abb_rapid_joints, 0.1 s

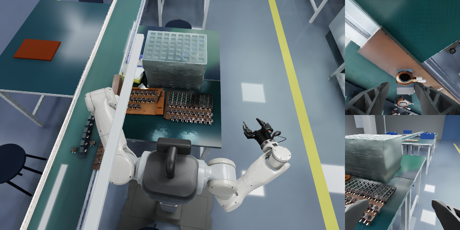R joints -98 -74 151 -118 1 39 81, 355 -410 259, 90 35 -26, 36 -93 -1, 82. L joints 150 67 -78 -86 -94 34 -33, 312 469 53, -32 30 -90, -68 -73 0, 34. Camera -195 -9 1243, 49 3 -87, 9 -100 2
T_ROB_R: MoveAbsJ [-97.9,-74.4,150.5,-118.3,0.7,39.1,81.1], vmax, fine, tool0;
T_ROB_R: g_MoveTo 82.4;
T_ROB_L: MoveAbsJ [150.1,66.5,-78.4,-86.1,-93.6,34.1,-33.0], vmax, fine, tool0;
T_ROB_L: g_MoveTo 33.6;

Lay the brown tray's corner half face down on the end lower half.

T_ROB_L: MoveAbsJ [138.0,55.7,-72.8,-94.8,-91.3,21.0,-27.4], vmax, fine, tool0;
T_ROB_L: g_MoveTo 33.7;
